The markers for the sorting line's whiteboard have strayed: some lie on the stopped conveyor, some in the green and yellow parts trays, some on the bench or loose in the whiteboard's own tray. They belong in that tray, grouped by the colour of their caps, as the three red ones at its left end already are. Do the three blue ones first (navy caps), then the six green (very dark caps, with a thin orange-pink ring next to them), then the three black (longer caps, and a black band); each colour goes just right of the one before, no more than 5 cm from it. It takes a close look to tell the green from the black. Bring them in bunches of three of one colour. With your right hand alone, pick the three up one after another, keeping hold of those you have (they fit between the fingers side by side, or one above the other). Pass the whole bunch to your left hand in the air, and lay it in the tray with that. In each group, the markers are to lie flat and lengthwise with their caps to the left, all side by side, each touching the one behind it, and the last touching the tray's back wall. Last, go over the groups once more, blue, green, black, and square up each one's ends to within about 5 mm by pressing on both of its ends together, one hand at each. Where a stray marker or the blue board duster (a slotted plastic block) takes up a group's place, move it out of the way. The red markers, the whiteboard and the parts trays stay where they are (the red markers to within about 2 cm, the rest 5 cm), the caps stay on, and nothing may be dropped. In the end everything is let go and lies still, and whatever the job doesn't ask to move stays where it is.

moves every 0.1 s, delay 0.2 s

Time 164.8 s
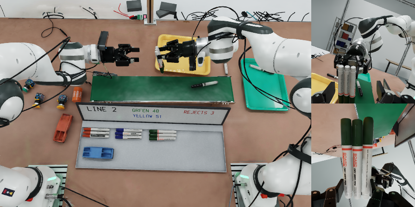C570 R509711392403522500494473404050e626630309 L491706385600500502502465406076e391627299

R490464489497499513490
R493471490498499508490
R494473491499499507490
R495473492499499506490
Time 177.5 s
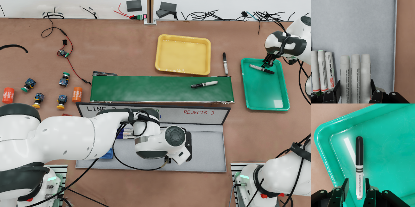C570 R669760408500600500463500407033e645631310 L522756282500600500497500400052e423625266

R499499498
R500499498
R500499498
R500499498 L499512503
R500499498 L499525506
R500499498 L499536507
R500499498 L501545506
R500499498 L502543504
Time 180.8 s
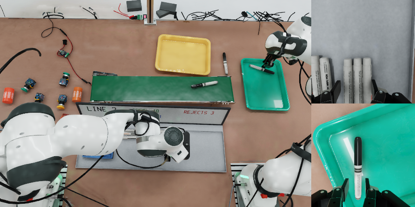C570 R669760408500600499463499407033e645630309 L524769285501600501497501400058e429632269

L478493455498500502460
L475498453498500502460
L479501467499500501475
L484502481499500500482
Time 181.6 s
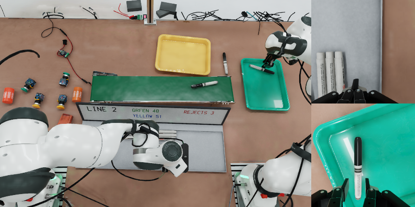C570 R669760408500600499463499407033e645630309 L520767271500600500496500400000e427628264

L495509499
L496504499
L497501505
L497501511
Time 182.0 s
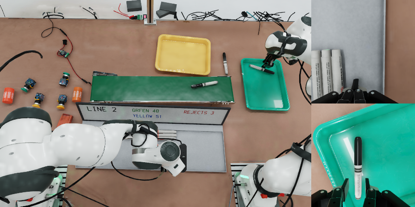C570 R669760408500600499463500407033e645630309 L519771271499600500496500400000e428629265

L497501515
L498501518
L499501517
L500501515
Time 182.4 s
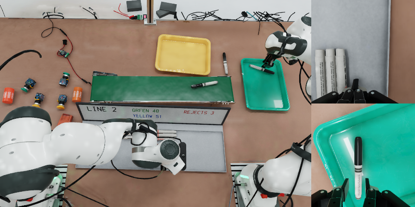C570 R669760408500600500463500407033e645630309 L519771274499600501498501400000e428629265

L501501512
L502501510
L502501508
L502501507
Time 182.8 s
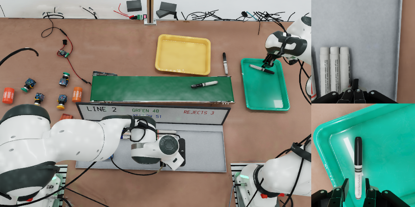C570 R669760408500600500463500407033e645630309 L518771277499600501499501400000e427629267

L502501505
L502502504
L502502504
L502502503
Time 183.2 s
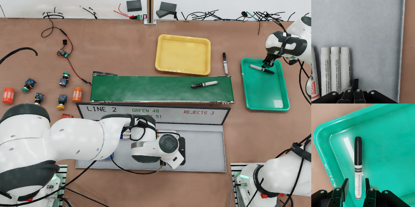C570 R669760408500600500463500407033e645630309 L518771279500600501499501400000e427629267

L501502503
L501502501
L501502499
L501501497
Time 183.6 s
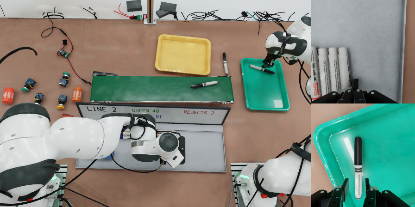C570 R669760408500600500463500407033e645630309 L518771280500600501497501400000e427630268

L500500498
hold
L499499499
L499498499
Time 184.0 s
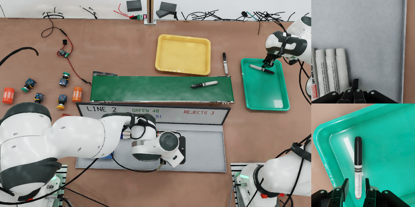C570 R669760408500600500463500407033e645630309 L519771280500600500496500400000e428630268

L499499499
L499499499
L499499499
L499495494
L499492488
L499475489
L499459492
L493444503501498497500
L488436512501496494500
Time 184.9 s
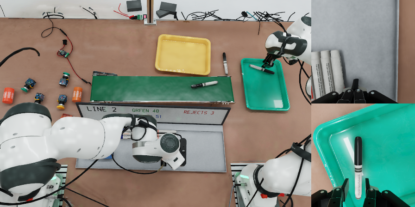C570 R669760408500600500463500407033e645630309 L519770277500600499495499400000e427629268

L476435525500495490500
L464438534499495487500
L452441545499494481500
L446442554500493476500
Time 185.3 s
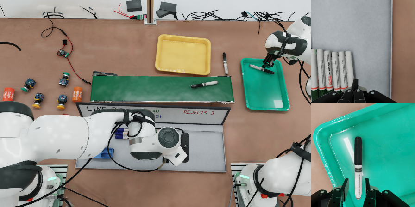C570 R669760408500600500463500407033e645630309 L520753281506600500498500400000e418622266

L446451549501494478500
L449459541502494482500
L457465532502495485500
L465468527502495485500
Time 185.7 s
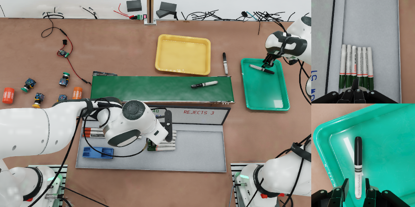C570 R669760408500600500463500407033e645630309 L510736297527596497502496400000e401611262

L469476527501495485540
L469484530501495486540
L467489533501494487540
L467491534501494487540
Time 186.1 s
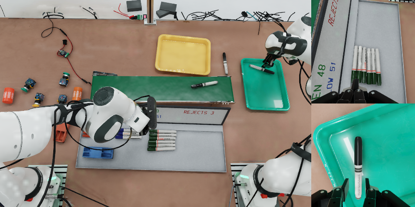C570 R669760408500600500463500407033e645630309 L502728306542591497505494400008e392607255

L461489544500493483540
L455486553500493479535
L449484560498493476522
L447482562497493475509
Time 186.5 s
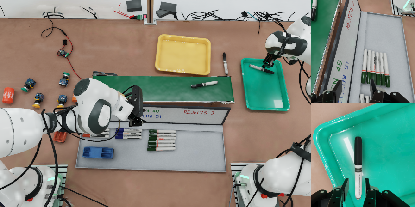C570 R669760408500600500463500407033e645630309 L495726317557582498508492401060e388606255

L448481562496493474500
L450481561495493473500
L452483560494494473500
L453487562494494473500
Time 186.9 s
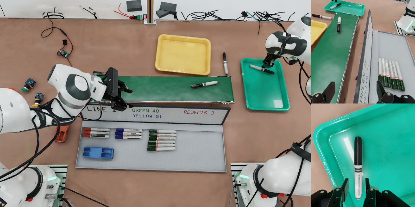C570 R669760408500600500463500407033e645631309 L481721337576565499510486401076e384606259

L456490565494494474500
L459493570493495474500
L460495572493495474500
L460496574492496474500
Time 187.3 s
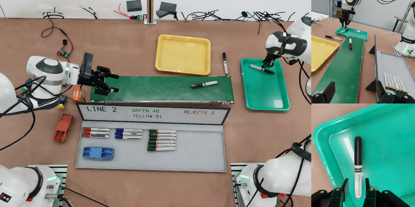C570 R669760408500600500463500407033e645631309 L466714353592540499509478403076e381608268

L464498568493497477500
L469499561494498480500
L477498548495498484500
L484496538496499488500
